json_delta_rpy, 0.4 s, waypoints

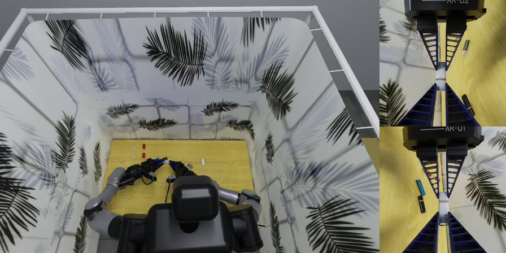R 425 95 121, 65 70 -29, 49 -9 87, 17. L 431 136 122, 36 -89 -29, -49 9 -87, 17. Camera -82 0 1422, 51 -4 -86, -7 -100 0

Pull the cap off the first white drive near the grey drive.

{"right": {"position": {"x": 2.8, "y": -4.0, "z": -2.1}, "rotation": {"roll": -0.4, "pitch": 0.0, "yaw": -0.6}, "grip": 0.00}, "left": {"position": {"x": 5.3, "y": 21.1, "z": -0.7}, "rotation": {"roll": 0.8, "pitch": -0.1, "yaw": 1.1}, "grip": 0.00}}
